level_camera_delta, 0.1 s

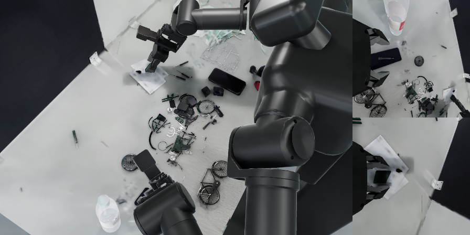R -113 1038 953, -50 87 2, 4 0 100, 52. L -70 957 352, -27 90 35, 79 0 62, 80. Camera 1071, 0 84 55, 100 0 0

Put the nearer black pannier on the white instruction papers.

R499499500500500500501 L500500500500500500501
